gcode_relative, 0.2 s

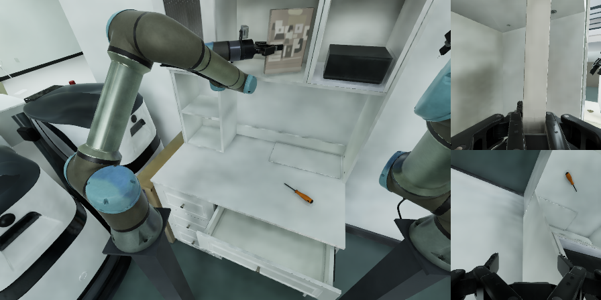R 380 -500 670, 48 2 -88, -3 100 1, 88. L 643 -23 631, 25 -97 0, -97 -25 1, 25. Camera -313 119 870, 76 8 -65, 8 -100 -4

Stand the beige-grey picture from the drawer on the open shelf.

T2 G91 G1 X0.0 Y-0.3 Z-1.1 A0.0 B0.0 C0.0 S0.0
